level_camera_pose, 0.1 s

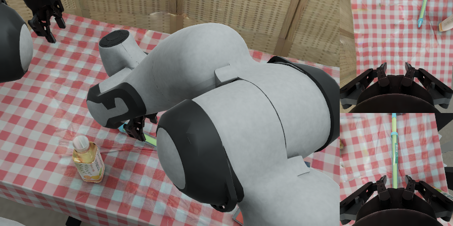R -64 841 518, 17 98 -9, -47 0 -88, 58. L -343 724 790, 17 98 -5, -27 0 -96, 58. Camera 927, 0 83 56, 100 0 0
R484710379517598491453500412058 L414681447517598495473500404058

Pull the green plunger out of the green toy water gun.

R483711380515599492453500412058 L414681447517598495473499404058
